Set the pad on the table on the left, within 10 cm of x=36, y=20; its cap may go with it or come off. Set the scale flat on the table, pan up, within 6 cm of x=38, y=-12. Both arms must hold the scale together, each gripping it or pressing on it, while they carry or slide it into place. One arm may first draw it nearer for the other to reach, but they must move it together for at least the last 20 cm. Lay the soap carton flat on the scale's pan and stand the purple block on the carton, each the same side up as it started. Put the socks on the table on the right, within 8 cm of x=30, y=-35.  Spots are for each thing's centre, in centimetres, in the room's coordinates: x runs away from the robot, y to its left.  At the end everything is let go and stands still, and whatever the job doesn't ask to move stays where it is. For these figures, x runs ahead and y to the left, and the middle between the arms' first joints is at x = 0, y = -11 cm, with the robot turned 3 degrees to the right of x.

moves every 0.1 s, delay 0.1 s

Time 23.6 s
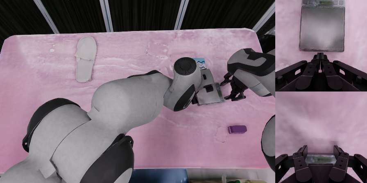C569 R597710332473596499514503401058e574573251 L560710327531595506517500401001e470587257

R463497494494498511500 L524471496500502492499
R463496495495498510500 L526469496500502492499
R462494494495498509500 L527466496500502492499
R462494494495497509500 L528465495500502492499
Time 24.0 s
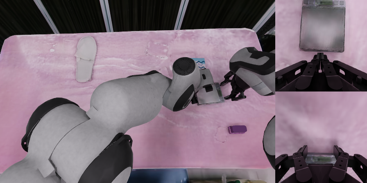C569 R597710332472596499514503401058e575574251 L559709327532595506517501402001e470587257

R462494493495497509500 L528466494500502492499
R462494493495497509500 L529467494500502492499
R462495492495497509500 L529469493500502492499
R461495492495497509500 L529471493500502493499
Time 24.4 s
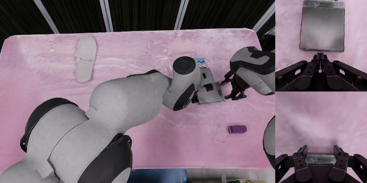C569 R597710332472596499514503401058e575574251 L560708327532594507517501402001e470586257

R461495491495497509500 L529471493500502493499
R461495491495497509500 L529471493500502493499
R461495491495497509500 L529471493500502493499
R461495491495497509500 L529471493500502493499
R461495491495497509500 L528471493500502493499
R461495491495497509500 L528471493500502493499
R461495491495497509500 L528472493500502493499
R461495491495497509500 L528472493500502493499
R461489492495497509500 L528467493500502493499
R461483492495497509500 L528462493500502493499
R458471490494498509500 L525451492499502493499
R455460488494498509500 L522442490499502493499
R443452482494499509500 L510436484499503493499
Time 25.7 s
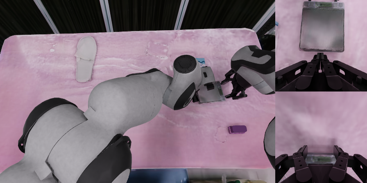C569 R597707333471596500514504401058e575572249 L560704328532594507517501401001e468584256

R432448474494500508500 L498433478499503492499
R417455464493501507500 L482442470499504493499
R405463457493502507500 L470451464498505493499
R398474452493502506500 L463463460498505494499
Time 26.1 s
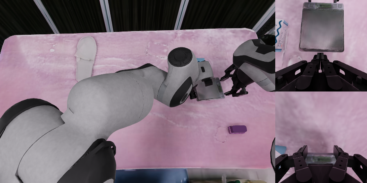C569 R588696330469595500513504401058e571565243 L551693326533594506516501401001e461574252

R396482451494502506500 L461472459499506494499
R398487451495503505500 L462478459500505494499
R400489451495503505500 L464482460501505493499
R402489452495503505500 L465483460502505493499
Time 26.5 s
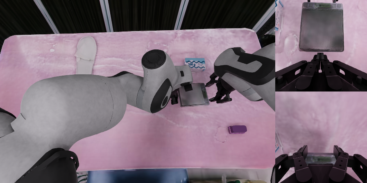C569 R568694321468595500511503401058e564558236 L531691318534594502512498401001e450564246

R403489453495503505500 L465484461502505494499
R403488455496503505500 L465484462502505495499
R404488455496503504500 L466484462502505495499
R404488456496503504500 L466485462502505496499
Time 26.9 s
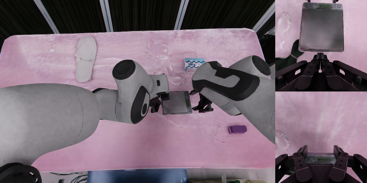C569 R550695312467594501507503400058e559554229 L512692310536593501509498400001e441557240

R405488457496503504500 L466486462502505496499
R407489459496503504500 L469488463502505497499
R409490461496503504500 L471490464502506497499
R414493464496502503500 L477494466501506497499
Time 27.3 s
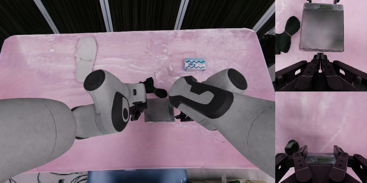C569 R532695303467594502503503400058e553551225 L494692302537593502507499400001e436552232

R418496466496501503500 L481497467500506497499
R425501470496501503500 L488503470499506497499
R431506473496501504500 L494508472499506496499
R441512479497500504500 L505513477499505495499
